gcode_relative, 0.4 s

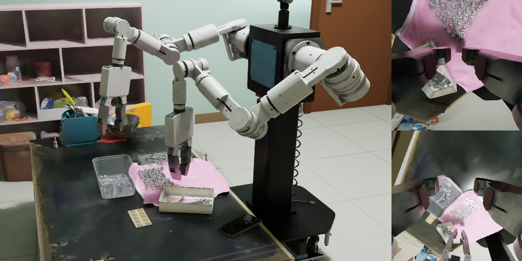R 692 -240 195, 18 5 -98, -77 -62 -17, 101. L 459 31 56, 1 0 -100, -78 -63 -1, 39. Camera 986 1676 887, -32 -88 -34, -94 34 0

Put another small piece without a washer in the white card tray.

T2 G91 G1 X9.5 Y-6.7 Z-29.3 A-0.2 B0.1 C3.3 S29.1
